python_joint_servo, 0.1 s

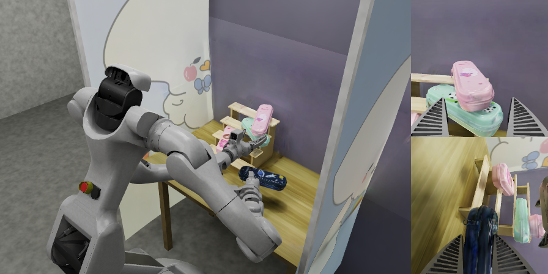R joints -53 -58 -45 -107 -46 -9 -7, 542 -112 123, 79 50 -35, 30 19 94, 47. L joints 45 -13 29 -72 5 -4 35, 699 -19 243, 99 6 -9, 7 -100 3, 103. Base. Camera -564 -754 1215, 64 52 -56, 63 -77 0
right.servo_j([-0.924, -1.018, -0.779, -1.867, -0.797, -0.163, -0.116])
right.gripper.move(0.047)
left.servo_j([0.784, -0.226, 0.515, -1.254, 0.084, -0.072, 0.616])
left.gripper.move(0.103)
base.move(0.000, 0.000, 0.000)

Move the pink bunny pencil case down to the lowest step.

right.servo_j([-0.924, -1.018, -0.778, -1.867, -0.797, -0.163, -0.117])
right.gripper.move(0.036)
left.servo_j([0.774, -0.226, 0.512, -1.239, 0.078, -0.073, 0.615])
left.gripper.move(0.104)
